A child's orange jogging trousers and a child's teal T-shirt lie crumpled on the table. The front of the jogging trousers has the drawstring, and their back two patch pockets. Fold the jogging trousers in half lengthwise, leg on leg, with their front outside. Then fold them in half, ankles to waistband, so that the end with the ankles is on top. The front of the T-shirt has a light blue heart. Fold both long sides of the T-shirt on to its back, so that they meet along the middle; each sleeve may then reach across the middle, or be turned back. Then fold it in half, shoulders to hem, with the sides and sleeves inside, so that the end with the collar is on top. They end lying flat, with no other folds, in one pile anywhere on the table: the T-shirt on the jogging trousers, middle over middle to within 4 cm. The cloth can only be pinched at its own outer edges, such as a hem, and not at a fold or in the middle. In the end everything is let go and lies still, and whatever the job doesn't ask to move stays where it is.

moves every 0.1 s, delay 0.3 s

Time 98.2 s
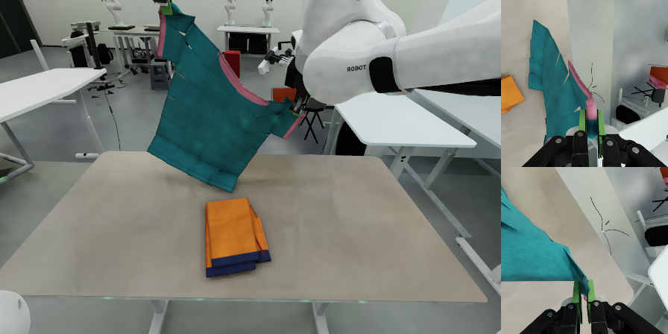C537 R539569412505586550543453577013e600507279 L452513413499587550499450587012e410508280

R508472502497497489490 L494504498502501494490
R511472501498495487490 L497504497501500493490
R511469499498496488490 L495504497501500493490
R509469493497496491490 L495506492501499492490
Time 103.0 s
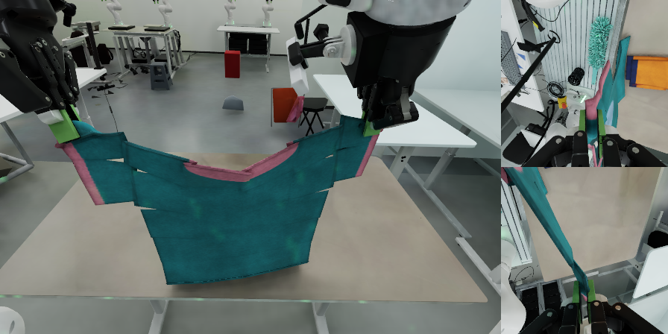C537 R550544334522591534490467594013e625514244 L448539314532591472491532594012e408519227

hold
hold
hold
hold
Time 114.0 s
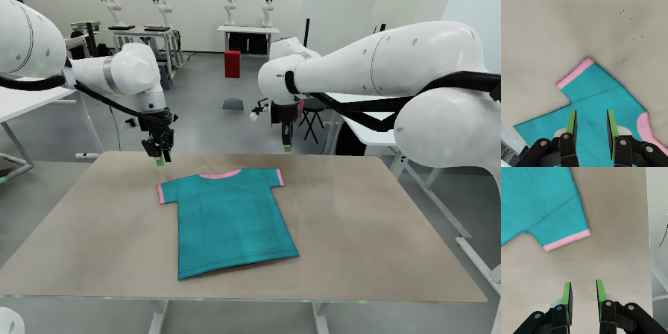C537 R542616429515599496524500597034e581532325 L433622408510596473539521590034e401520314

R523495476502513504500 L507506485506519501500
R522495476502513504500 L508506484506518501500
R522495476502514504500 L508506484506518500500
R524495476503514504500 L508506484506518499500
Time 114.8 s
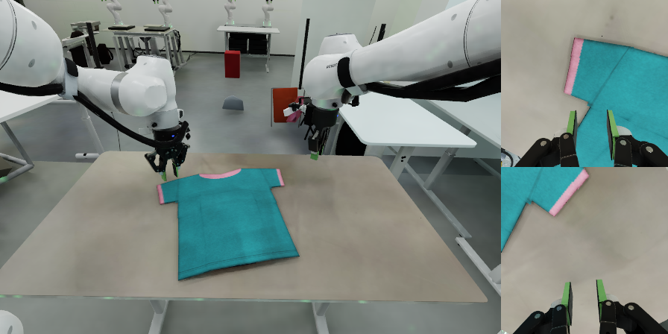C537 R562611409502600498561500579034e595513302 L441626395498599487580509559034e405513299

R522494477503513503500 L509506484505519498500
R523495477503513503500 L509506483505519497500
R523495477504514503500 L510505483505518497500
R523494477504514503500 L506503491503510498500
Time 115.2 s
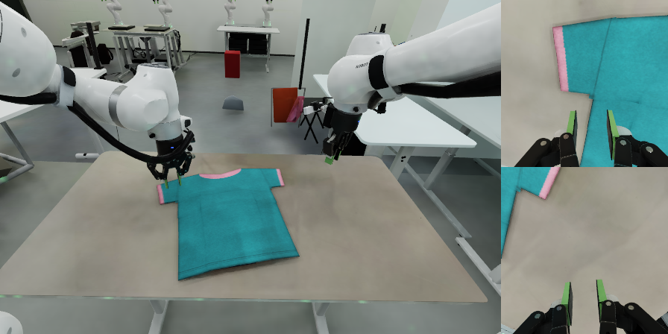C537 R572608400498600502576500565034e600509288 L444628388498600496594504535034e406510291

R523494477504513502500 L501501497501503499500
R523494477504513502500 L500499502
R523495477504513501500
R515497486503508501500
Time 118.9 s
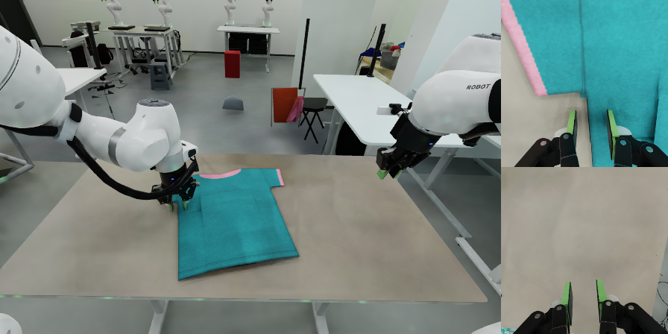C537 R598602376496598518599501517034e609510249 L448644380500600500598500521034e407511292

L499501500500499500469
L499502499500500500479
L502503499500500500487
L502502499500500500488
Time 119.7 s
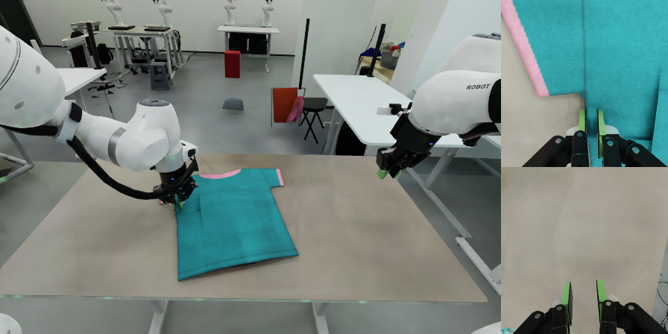C537 R598602376496598518599501517034e609510249 L447644380500600501598500522012e408510291

L501502499
L501502499
L501502499
L501502499
L503481499498500507490
L506460500496499515490
L518449504496499520490
L526456507496500519490
L530478508496499516490
L529484510496499514490
L530488509497500513490
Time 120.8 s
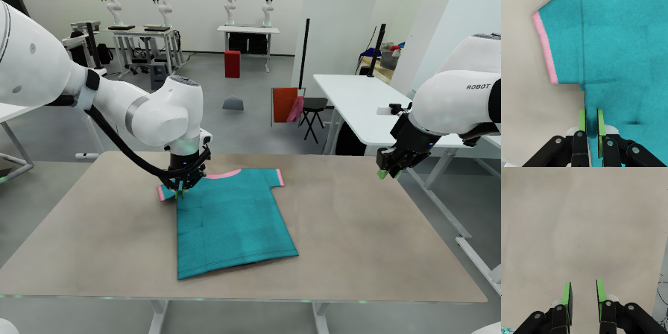C537 R598602376496598518599501517034e609510249 L453627380477597496595524521012e410512293

L532490507497499514490
L533498508497499514490
L533503509496499514490
L531508510497500513490
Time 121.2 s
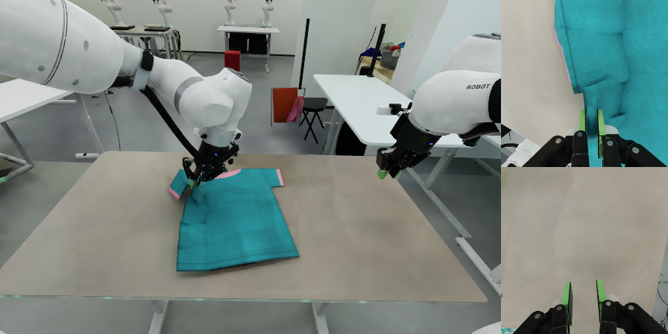C537 R598602376496598518599501517034e609510249 L465623384458590491588543520012e418520308

L531512509497500513490
L527515507498499511490
L523513506498499509490
L512504505499500504490
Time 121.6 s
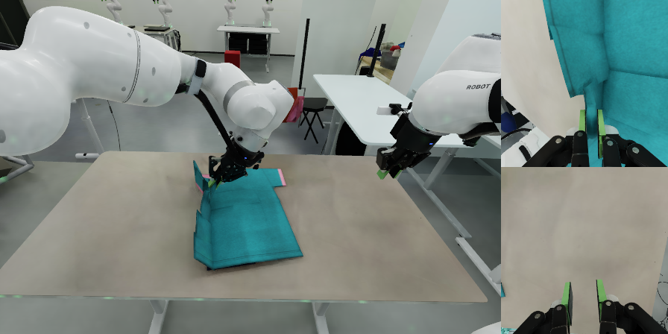C537 R598602376496598518599501517034e609510249 L477626387441580487578560517012e431535321

L504498502
L500495501500500499519
L500497500500499500519
L503499499500500500519
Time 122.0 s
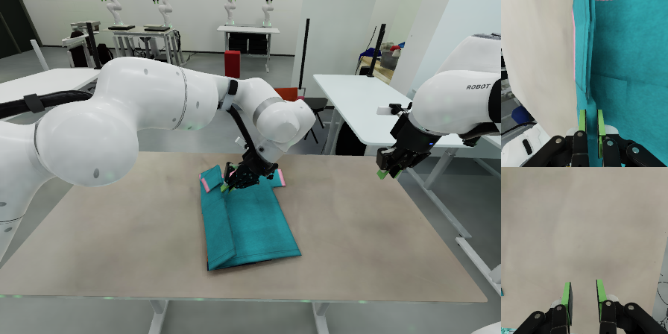C537 R598602376496598518599501517034e609510249 L483630388435574485572567516012e441548326

L505499499499500500510
L506498500
L505499501
L507477502
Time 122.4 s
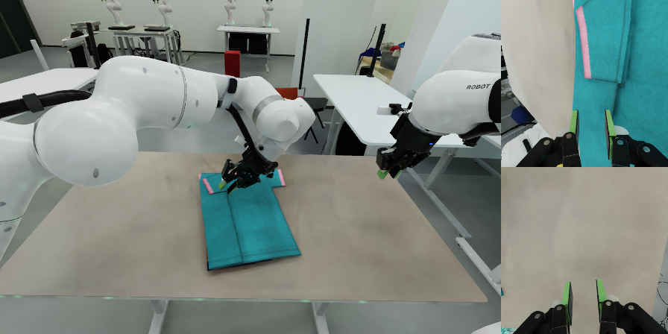C537 R598602376496598518599501517034e609510249 L484630388435574485573567516031e441548326

L509455502
L508461501
L503487500
L499508501
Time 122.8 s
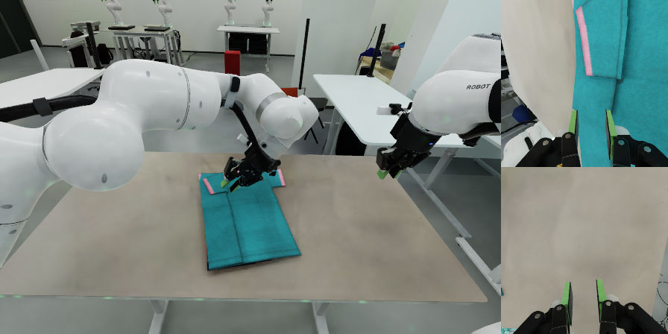C537 R598602376496598518599501517034e609510249 L486622389435574485573567516031e443550326

L499504502
L501496500
L501497499
hold
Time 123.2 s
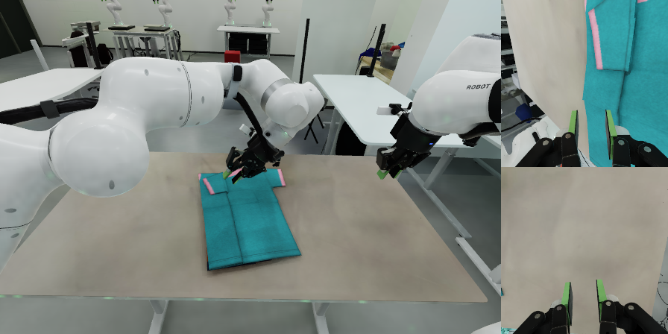C537 R598602376496598518599501517034e609510249 L487620389435574485572567516031e445550325

hold
hold
L502502500501500499500e498498500
L507505501501501496500e497495499
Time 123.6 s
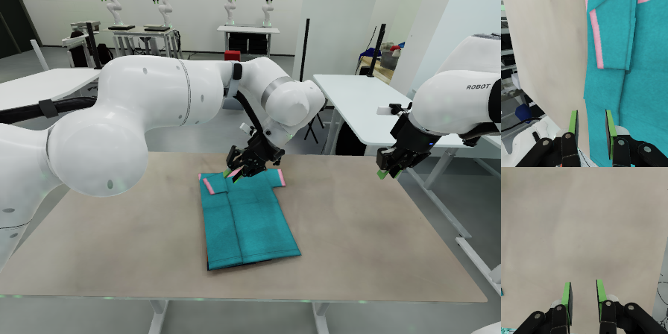C537 R598602376496598518599501517034e609510249 L487619389435574485572567516031e445549325

L514510502501502491500e495492498
L521514503501502488500e493488497
L525516504502502485500e491487497
L530517504503503483500e491485496
L532515504503502481500e488482494
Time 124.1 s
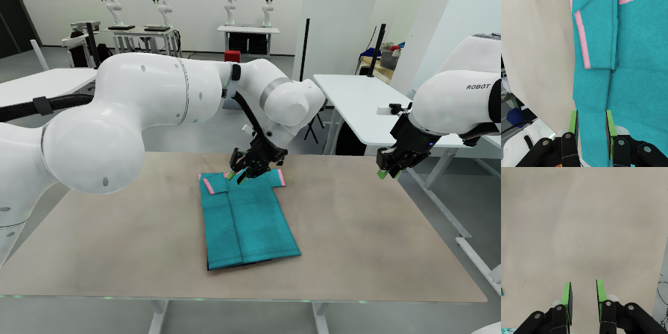C537 R598602376496598518599501517034e609510249 L493622390443581487580558516031e443547324

L532512503503501481500e488482494
L532510504503499481500e489484494
L530507504504498481500e489484493
L526502505504498482500e489484492
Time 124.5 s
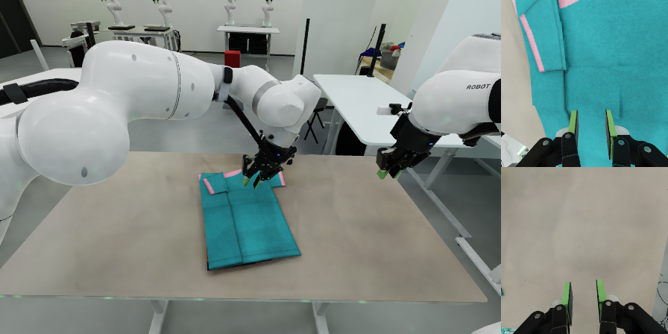C537 R598602376496598518599501517034e609510249 L507629392466594492593535516031e440542323

L521500505504498485500e490485493
L516499505504497488500e492489494
L512498505503498491500e494492495
L506498502502499494500e495494496
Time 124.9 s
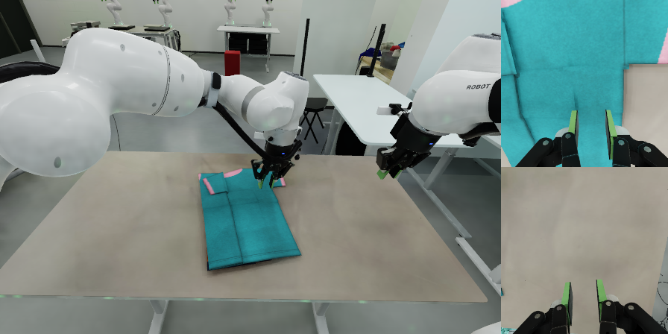C537 R598602376496598518599501517034e609510249 L519630395491600497598509520031e436537321

L502499500e498497498
hold
hold
hold
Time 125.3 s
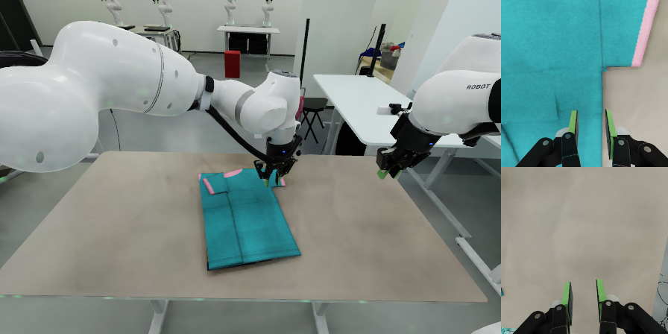C537 R598602376496598518599501517034e609510249 L522630396500600500597500523031e434534319

hold
L503510501
L506520502
L507520503
L506515504
L504509503
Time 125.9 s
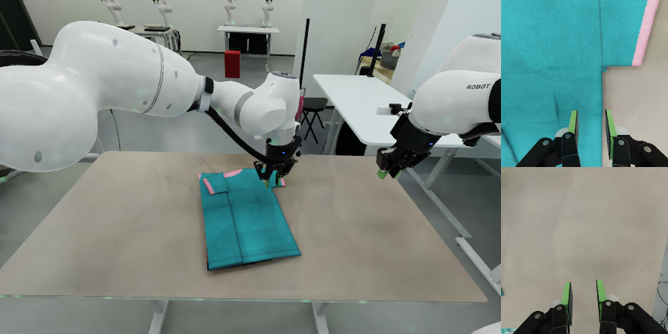C537 R598602376496598518599501517034e609510249 L523633396500600500598500522031e435535320

L503512502
L503512502500499500500
L502507503
L501506502
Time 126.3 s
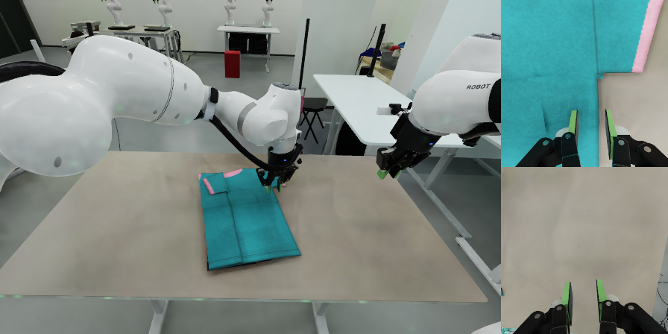C537 R598602376496598518599501517034e609510249 L525639397501600500598500522031e436538322

L502506501
L501507501
L500507501
L500507502
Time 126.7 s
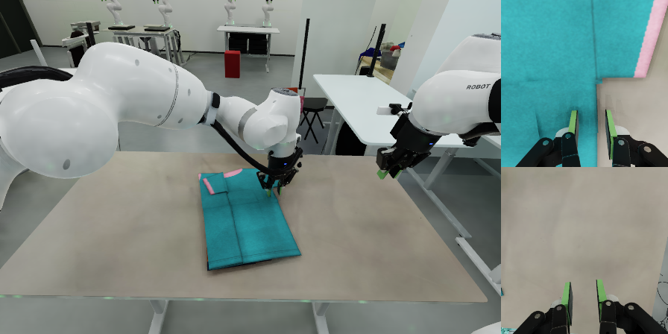C537 R598602376496598518599501517034e609510249 L525642397501600499597499523031e437539323

L501505501
L501501501
L500500501500500501469
L500501501500500501469
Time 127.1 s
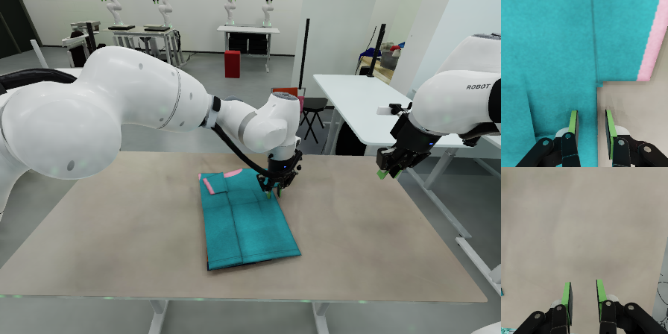C537 R598602376496598518599501517034e609510249 L525644397501600500597499523031e437540323

L500501501500500500472
L500502501501500500482
L499502501500500500488
L499501500500500500488
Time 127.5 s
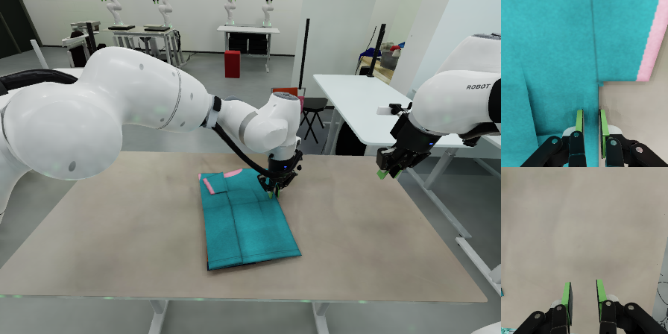C537 R598602376496598518599501517034e609510249 L525643397501600500597500523012e438540323

L499501500500500500488
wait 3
L497480499502500493490
L495460499503500485490
L481450495504500481490
L471458490504500481490
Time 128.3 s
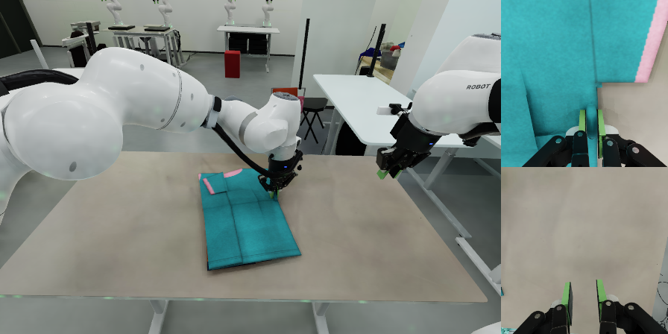C537 R598602376496598518599501517034e609510249 L526643398503600501597497523012e434537321

L471476488504500483490
L471483489503500485490
L472488490503501486490
L471491491503501486490
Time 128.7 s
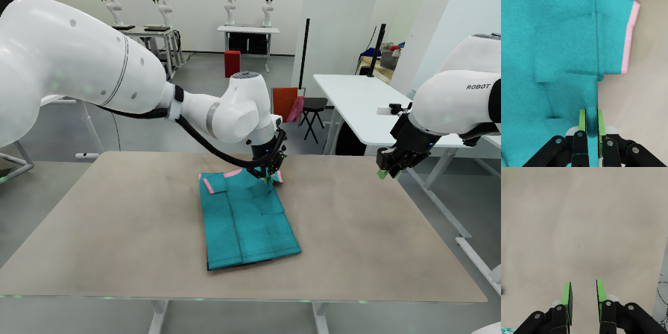C537 R598602376496598518599501517034e609510249 L516625396529595507593470523012e421523312

L469498490504500486490
L470500490504500486490
L472507490504501486490
L473511491503501486490
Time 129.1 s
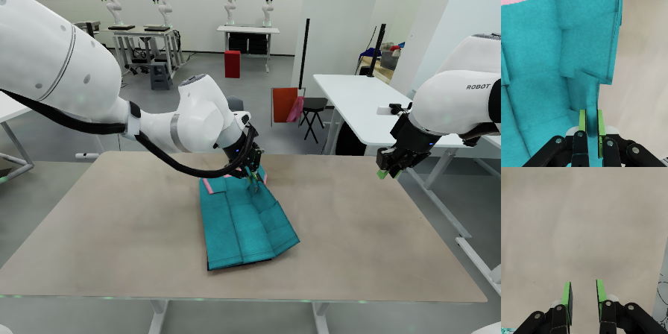C537 R598602376496598518599501517034e609510249 L503622393546588511585452521012e413515302

L479512494503500487490
L482512494503500490490
L493504496502501495490
L499499499
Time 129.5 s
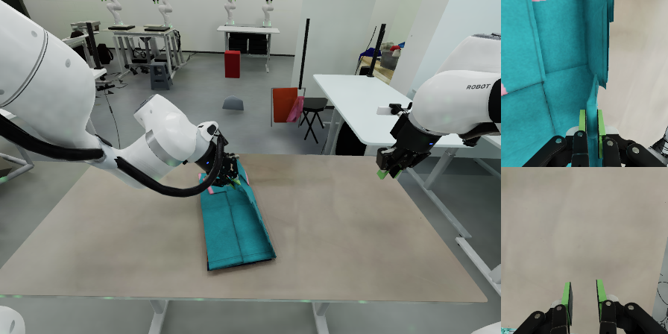C537 R598602376496598518599501517034e609510249 L491628390562577515575437519012e410512296

L503495501500501499519
L501497500500500499519
L499497499500500499519
L499497499501500500510
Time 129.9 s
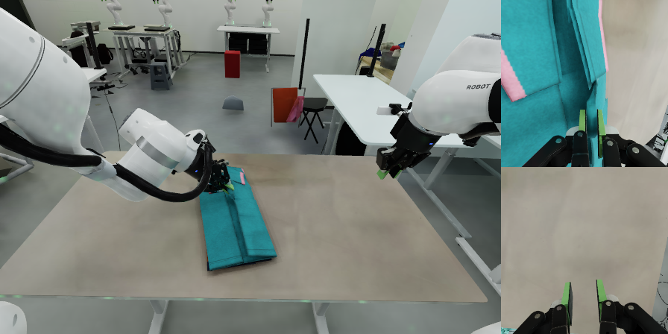C537 R598602376496598518599501517034e609510249 L489629389565574516572433517012e409512296

L498497498
L497497499
L494475498
L492453498
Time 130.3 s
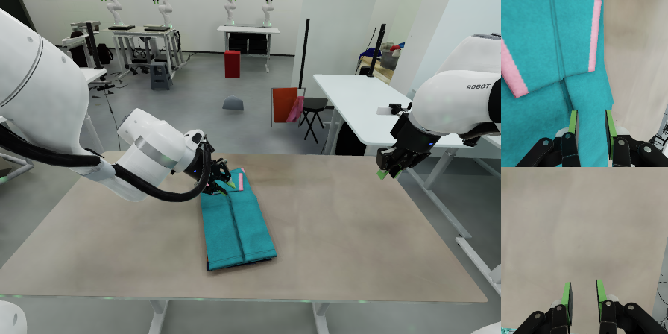C537 R598602376496598518599501517034e609510249 L488629389565574516572433518031e409511294

L495461496
L499489496
L502507500
L503499503
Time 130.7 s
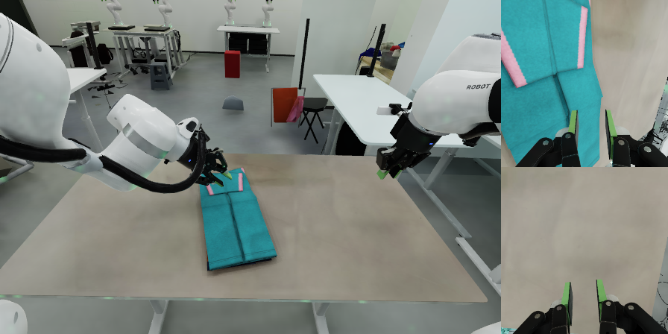C537 R598602376496598518599501517034e609510249 L485616388565574517572433517031e410510287

L503495501
L502497499
L501498499
hold
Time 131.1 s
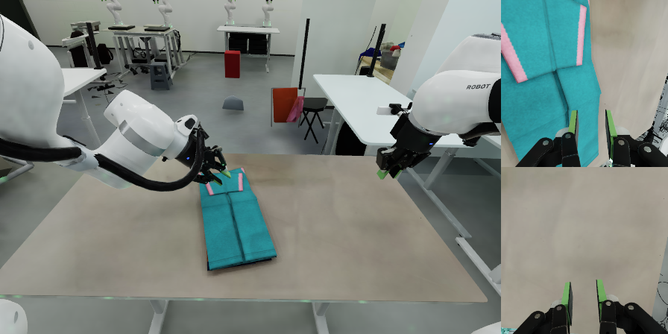C537 R598602376496598518599501517034e609510249 L485618388565574516572433517031e410509285

hold
hold
L503498501500502500500e499500503
L509494503501505499500e498501507
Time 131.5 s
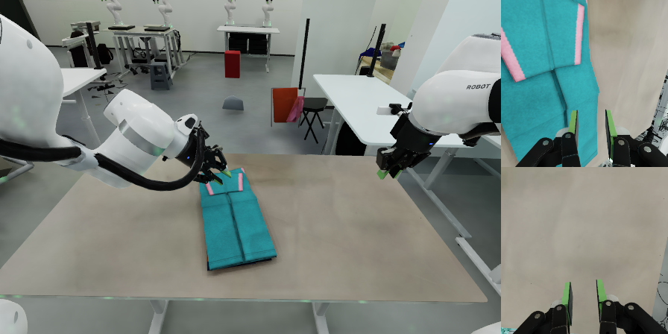C537 R598602376496598518599501517034e609510249 L486618388565574516572433517031e410509285

L518489508503510499500e497503515
L525486513505515499500e497505523
L529484516506519500500e497507529
L529483518507522501500e498510533
L526486520508523503500e500513537
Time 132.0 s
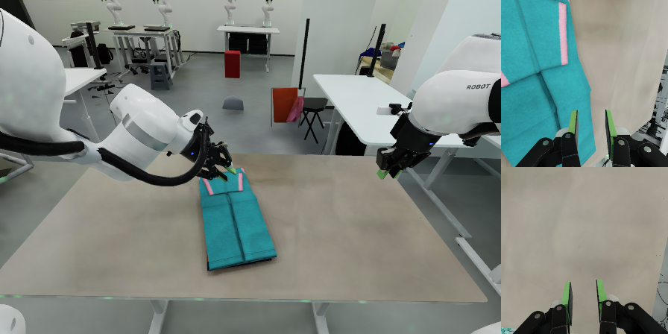C537 R598602376496598518599501517034e609510249 L493613390568573510573432504031e409510289

L523491523509524505500e503516539
L518498527510525507500e507520541
L511505530510525510500e510523542
L504512533510524512500e513526541
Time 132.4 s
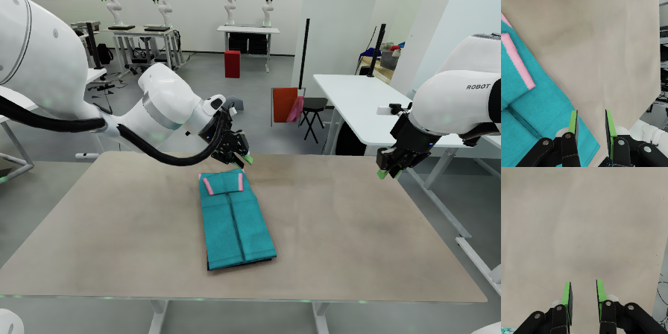C537 R598602376496598518599501517034e609510249 L504607396566575497571436471031e410515302

L498518534511523514500e516529538
L493523536511522516500e520531534
L487527536510520518500e522532531
L483526537509518519500e523533527
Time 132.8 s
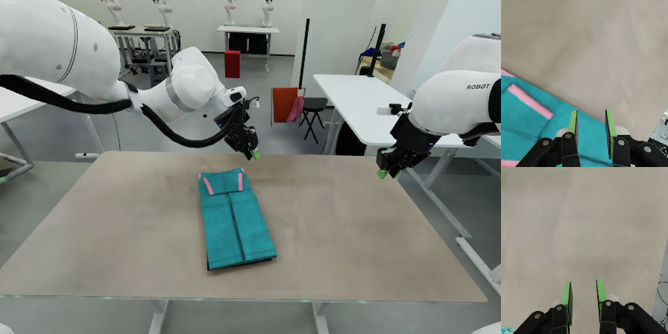C537 R598602376496598518599501517034e609510249 L506611408550586489563455437031e414524316

L481524535509516519500e522532523
L482521532509513518500e521529518
L483517528507510516500e518526514
L485513524506508514500e515523511
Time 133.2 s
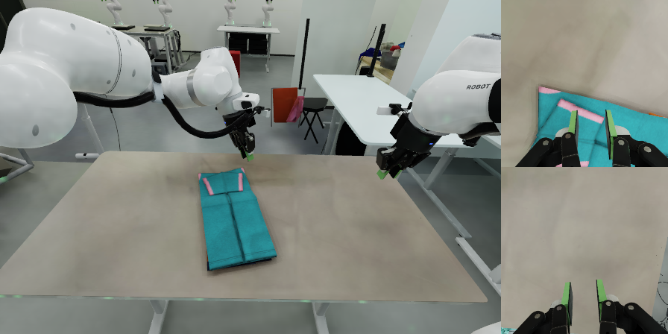C537 R598602376496598518599501517034e609510249 L499622422523597491551481416031e422536327

L488509518504506511500e512518508
L493505511503504506500e507510504
L497502505501502502500e503504501
L497501503
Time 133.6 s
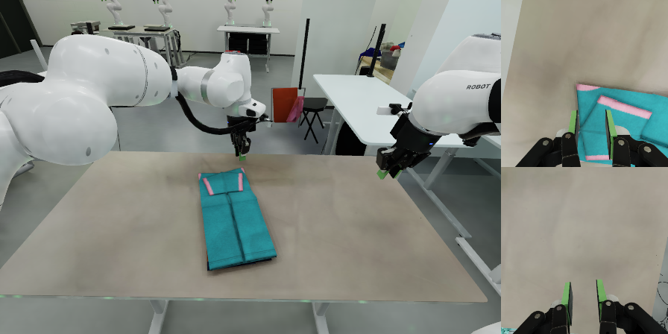C537 R598602376496598518599501517034e609510249 L493628431502600499543498410031e428544331

L499501501
hold
hold
hold
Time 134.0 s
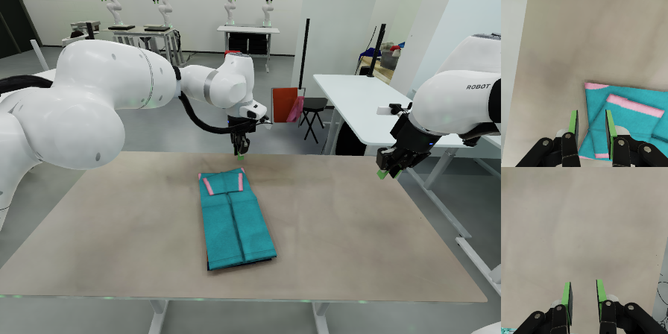C537 R598602376496598518599501517034e609510249 L493628432501600499541499409031e429546332

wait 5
L500512502500499500492
L499522502500498501492
L499521502500499500494
L499514501
L498509501501499500500
L498513501
L500511501
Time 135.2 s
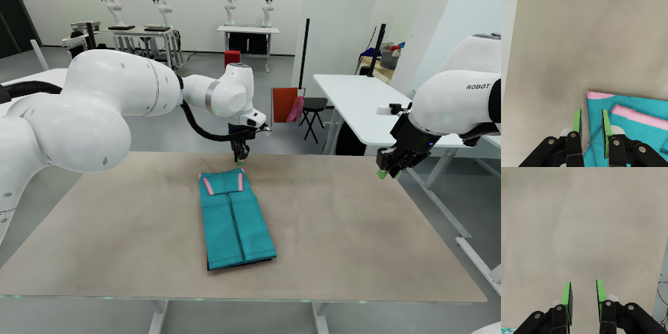C537 R598602376496598518599501517034e609510249 L493636433501600499542499409023e430548334

L500507501
L499505500
L499506500
L499507500
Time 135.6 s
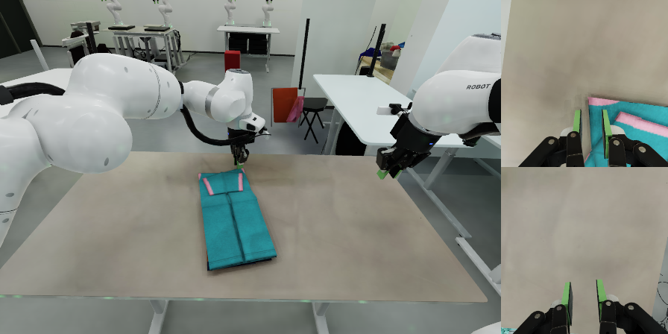C537 R598602376496598518599501517034e609510249 L492640433501600499543499410023e430549334

L500507500
L500506500
L500503500
L500502500
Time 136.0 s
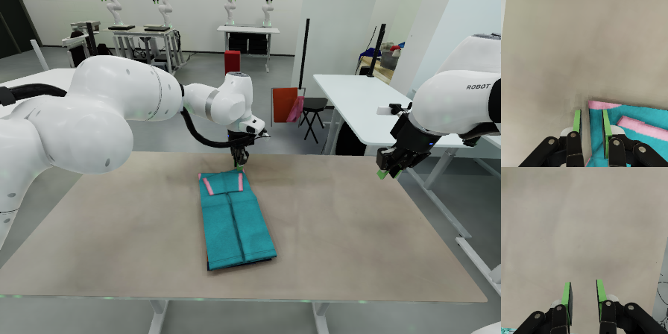C537 R598602376496598518599501517034e609510249 L492643433501600499543499410023e430550334

L500502500500500501477
L500503500500500501477
L500503500500500500480
L498503501500500500487
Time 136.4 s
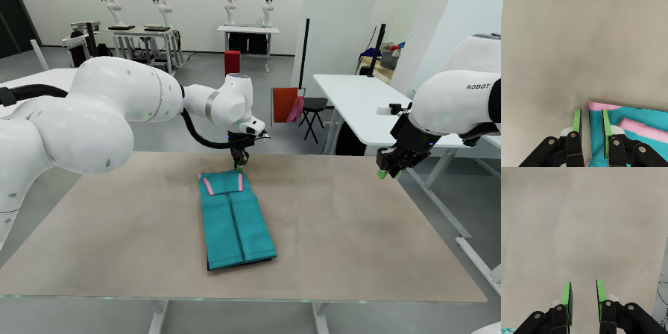C537 R598602376496598518599501517034e609510249 L492643433500600499543499410020e430550334

L498503501500500500487
L498503501500500500487
L498503501
L498503501
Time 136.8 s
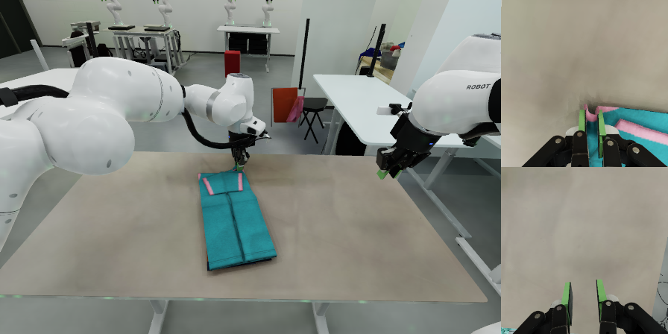C537 R598602376496598518599501517034e609510249 L493643433500600500543500410012e430549334

L498503501
L498502501
L498502501
L498503501
L498503501
L498503501
L498481499504500500490
L499459496508500499490
L499442489510501499490
L499444483509501500490
L503455480509501499490
L505457476510502499490
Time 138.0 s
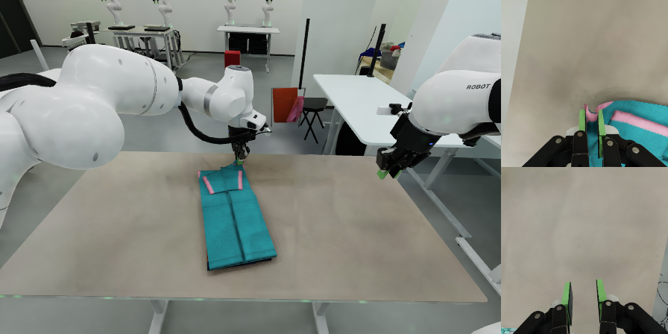C537 R598602376496598518599501517034e609510249 L493628432501600509543507410012e428541328

L505457468510502499490
L505459464510502500490
L506468464509503500490
L506473466508503500490
